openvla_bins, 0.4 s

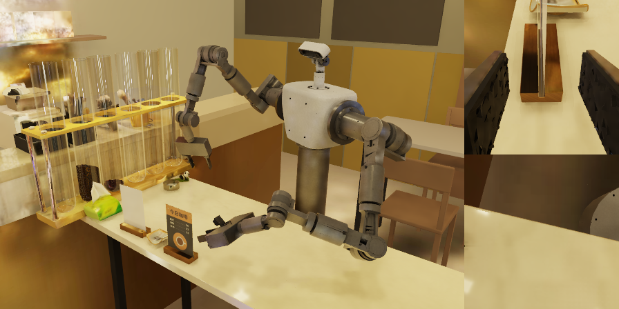R -156 56 2153, 25 73 64, 90 6 -42, 94. L -92 281 1455, -70 28 66, 59 -28 75, 36. Base. Camera 889, 0 -94 -34

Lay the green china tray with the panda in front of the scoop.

114 128 127 105 202 198 255 128 128 128 128 128 128 96 128 128 128
